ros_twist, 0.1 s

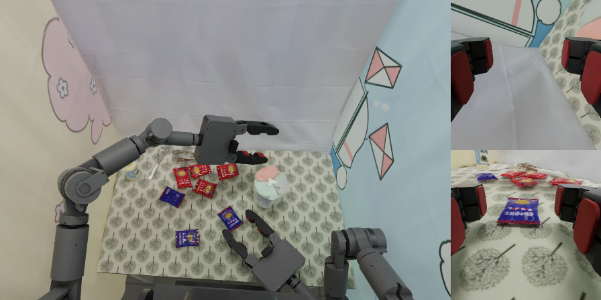R 374 -24 45, 70 68 -20, 69 -72 0, 106. L 636 -122 260, 24 -87 -42, -51 26 -82, 106. Camera 37 11 1261, 49 3 -87, 6 -100 0

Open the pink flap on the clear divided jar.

right_twist: {linear: {x: 0.000, y: 0.000, z: 0.000}, angular: {x: 0.00, y: 0.00, z: 0.00}}
right_gripper: {position: 0.106}
left_twist: {linear: {x: 0.029, y: 0.013, z: -0.030}, angular: {x: 0.00, y: 0.06, z: -0.10}}
left_gripper: {position: 0.106}
